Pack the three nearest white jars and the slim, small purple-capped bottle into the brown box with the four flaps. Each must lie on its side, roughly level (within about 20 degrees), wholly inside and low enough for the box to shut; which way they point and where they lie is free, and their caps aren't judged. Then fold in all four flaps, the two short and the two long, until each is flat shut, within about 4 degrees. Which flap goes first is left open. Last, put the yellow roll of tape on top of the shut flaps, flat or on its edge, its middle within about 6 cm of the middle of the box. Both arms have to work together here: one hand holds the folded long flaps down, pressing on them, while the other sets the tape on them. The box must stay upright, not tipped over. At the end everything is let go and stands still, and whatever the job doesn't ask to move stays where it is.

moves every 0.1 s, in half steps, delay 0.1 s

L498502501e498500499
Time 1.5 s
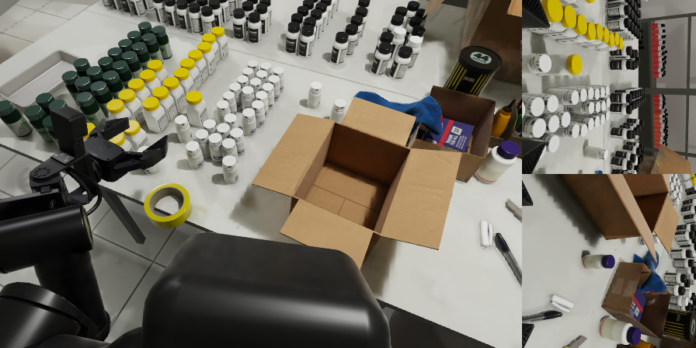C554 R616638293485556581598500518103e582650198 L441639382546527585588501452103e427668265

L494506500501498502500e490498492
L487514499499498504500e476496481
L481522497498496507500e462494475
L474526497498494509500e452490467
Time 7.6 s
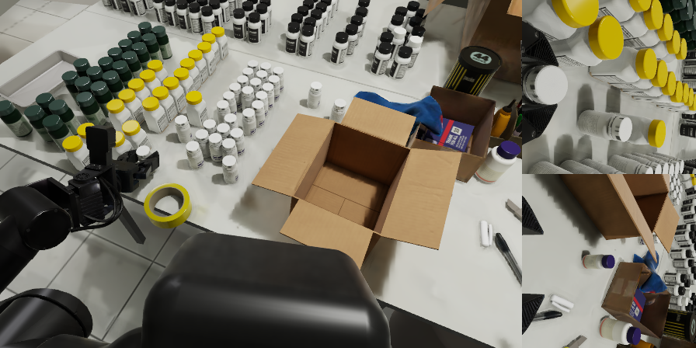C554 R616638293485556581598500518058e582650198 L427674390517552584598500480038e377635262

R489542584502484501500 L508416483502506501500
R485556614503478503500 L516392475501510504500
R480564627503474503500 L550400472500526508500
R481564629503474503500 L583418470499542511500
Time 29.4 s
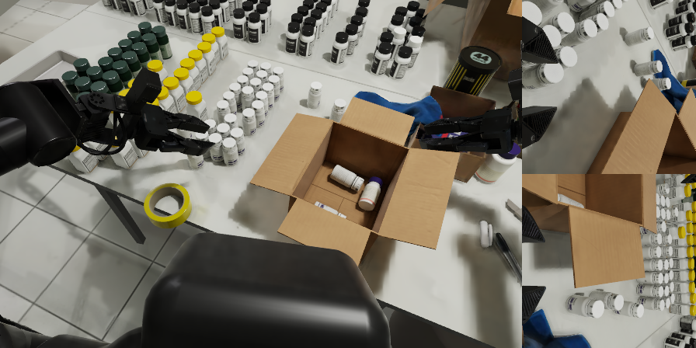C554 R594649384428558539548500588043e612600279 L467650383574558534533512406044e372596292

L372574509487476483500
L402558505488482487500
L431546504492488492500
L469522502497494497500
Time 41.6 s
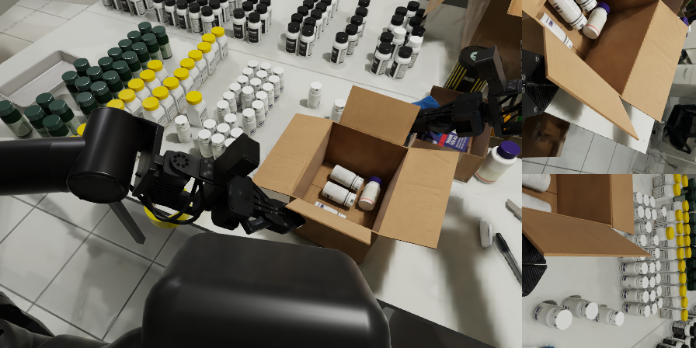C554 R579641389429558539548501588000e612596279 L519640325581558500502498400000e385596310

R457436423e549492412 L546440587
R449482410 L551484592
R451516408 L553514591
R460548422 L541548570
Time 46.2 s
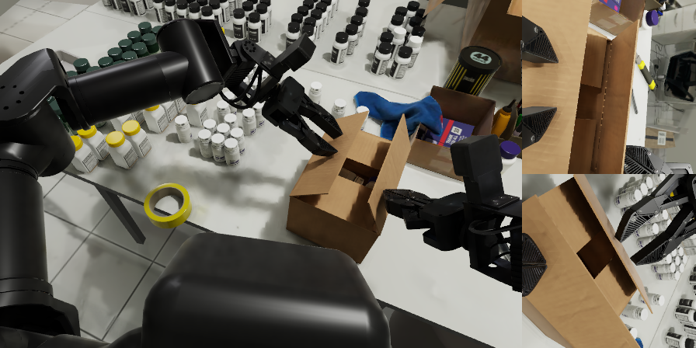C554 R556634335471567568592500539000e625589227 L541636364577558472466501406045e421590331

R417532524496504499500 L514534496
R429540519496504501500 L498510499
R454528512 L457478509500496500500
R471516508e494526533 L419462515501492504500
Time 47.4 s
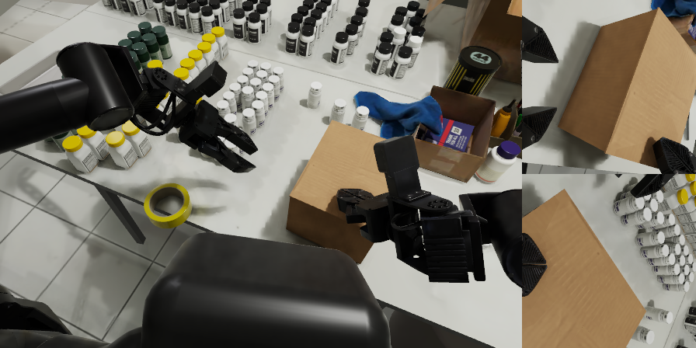C554 R539642340475569568594500535000e624598250 L492648364571570493494496400045e386589311

L364522501503476512500
L365522499501476510500
L365522499501478510500
L365524499501478510500
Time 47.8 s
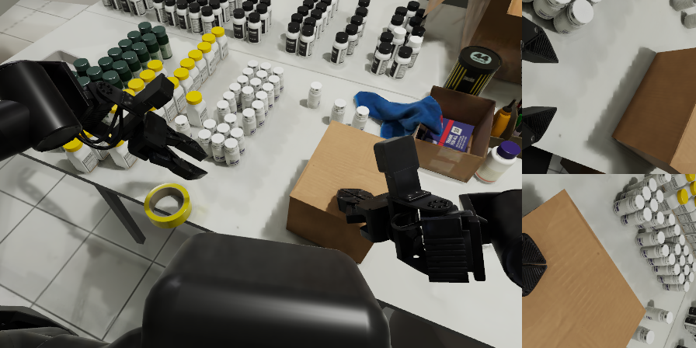C554 R539642340475569568594500535000e624598250 L465654364564576505511497401045e374592295

L367524498501476512500
L367524498501476512500
L388520499502480508500
L406518498502482506500
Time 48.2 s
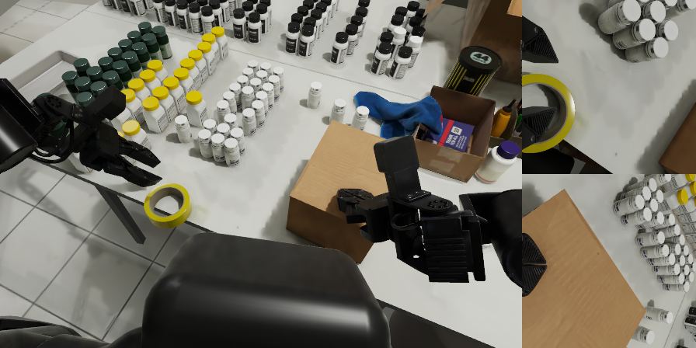C554 R539642340475569568594500535000e624598250 L438660364556582514526499404045e367595280

L452508498501490504500
L485500500
L502496499
L502496501
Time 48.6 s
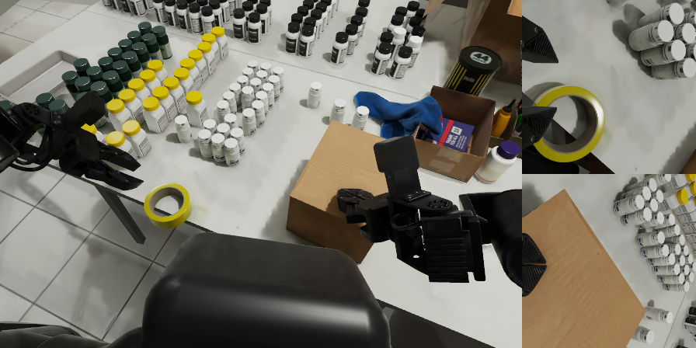C554 R539642340475569568594500535000e624598250 L429662364553583518533500406045e366597274

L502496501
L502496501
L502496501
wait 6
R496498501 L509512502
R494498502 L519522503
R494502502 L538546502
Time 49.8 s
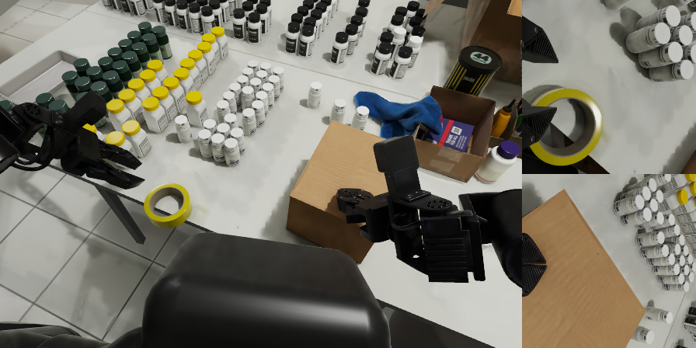C554 R539642340475569568594500535000e624598250 L430662365553583519533501406045e366597275

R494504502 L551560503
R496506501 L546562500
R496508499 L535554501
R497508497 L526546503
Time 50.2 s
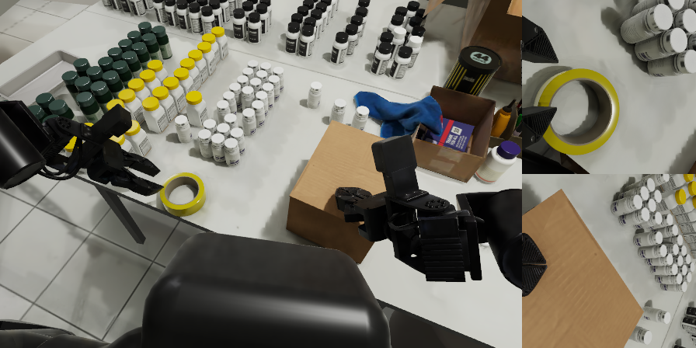C554 R539642341475568568594500535000e624598251 L438672367553583519533501405045e368596281

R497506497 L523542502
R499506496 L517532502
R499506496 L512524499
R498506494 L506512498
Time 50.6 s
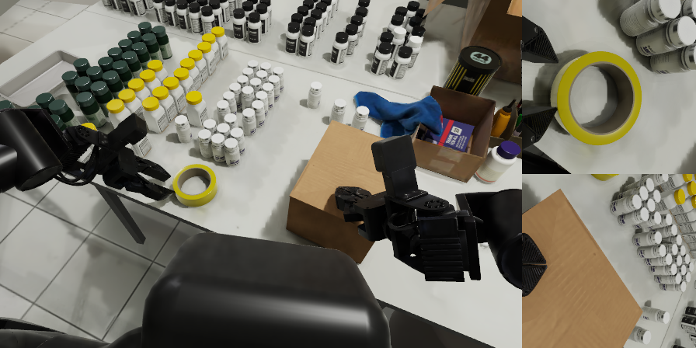C554 R539642341475568569594500535000e624598251 L443679368553583519532501405045e369596286

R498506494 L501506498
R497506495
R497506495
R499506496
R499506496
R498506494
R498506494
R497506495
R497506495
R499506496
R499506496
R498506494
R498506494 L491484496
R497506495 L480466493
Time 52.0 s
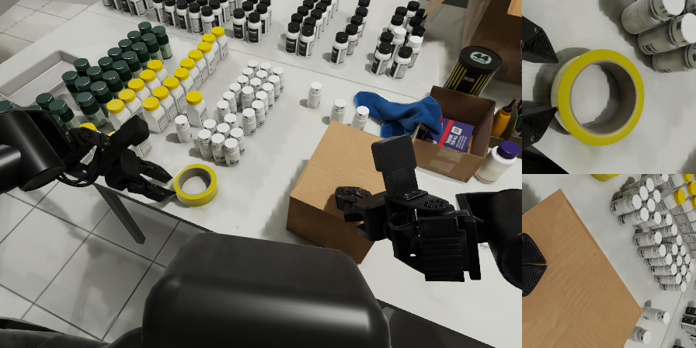C554 R539642341475568569594500535000e624598251 L443680367553583518532500405045e369596286

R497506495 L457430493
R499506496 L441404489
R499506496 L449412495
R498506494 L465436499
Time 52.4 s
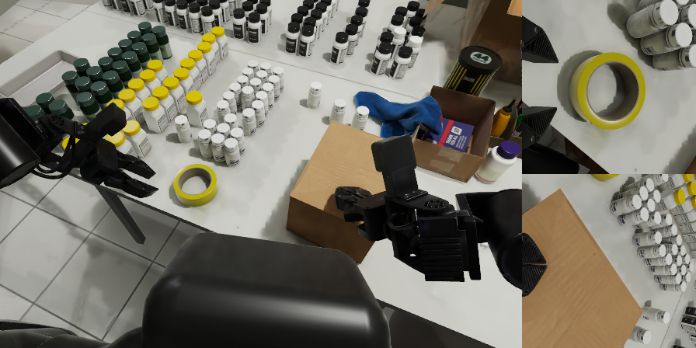C554 R539642341475568569594500535000e624598251 L434667364553583516532498405045e367597278

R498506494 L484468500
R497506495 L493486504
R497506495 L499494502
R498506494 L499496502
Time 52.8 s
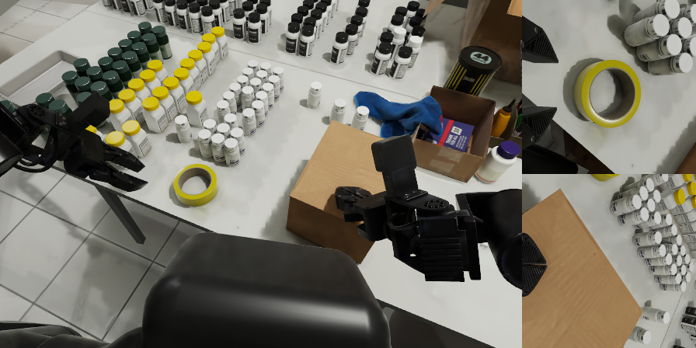C554 R539642341475568569594500535000e624598251 L431662363553583518532499405045e366597275

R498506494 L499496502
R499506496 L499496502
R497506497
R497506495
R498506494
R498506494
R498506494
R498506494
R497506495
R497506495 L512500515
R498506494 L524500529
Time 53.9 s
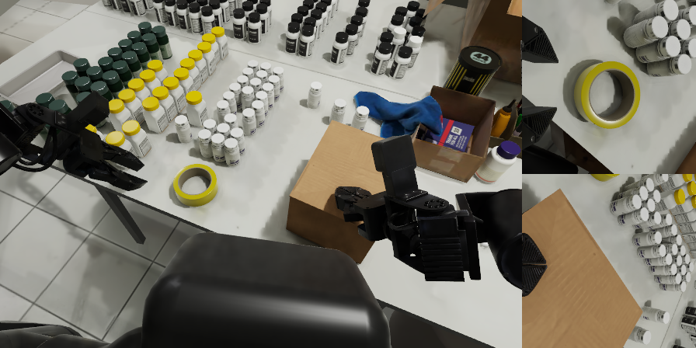C554 R539642341475568569594500535000e624598251 L431661364553583518533500405045e366596276

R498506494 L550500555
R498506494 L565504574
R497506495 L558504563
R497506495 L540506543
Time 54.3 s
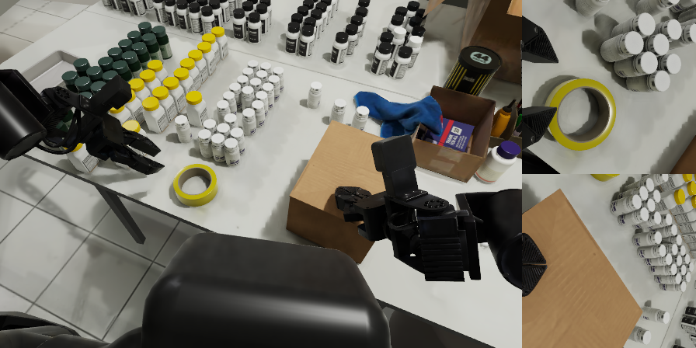C554 R539642341475568569594500535000e624598251 L441660375553583519533501406045e370593288

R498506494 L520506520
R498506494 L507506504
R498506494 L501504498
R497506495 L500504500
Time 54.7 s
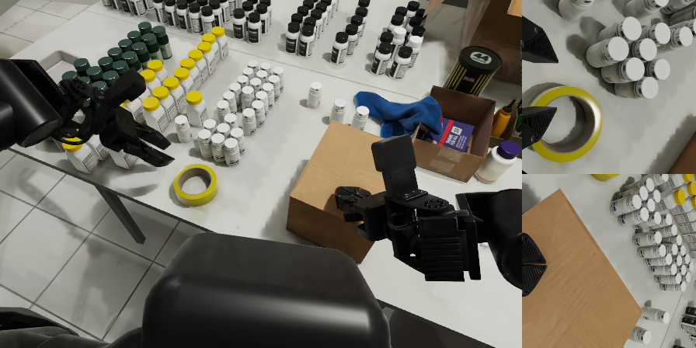C554 R539642341475568569594500535000e624598251 L444661379553583518532500405045e373592294

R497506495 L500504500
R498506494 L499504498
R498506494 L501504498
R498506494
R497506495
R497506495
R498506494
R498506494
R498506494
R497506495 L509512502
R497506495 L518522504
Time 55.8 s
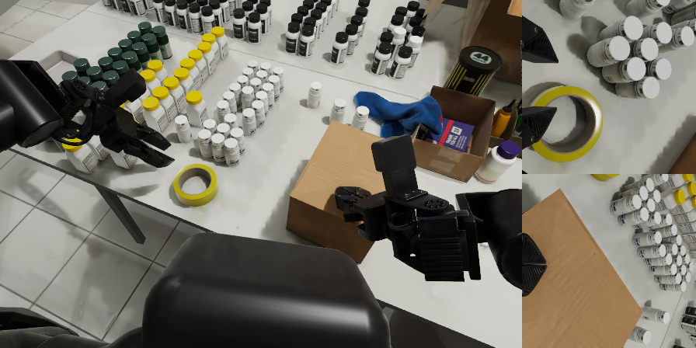C554 R539642341475568569594500535000e624598251 L445661379553583518532500405045e374592295

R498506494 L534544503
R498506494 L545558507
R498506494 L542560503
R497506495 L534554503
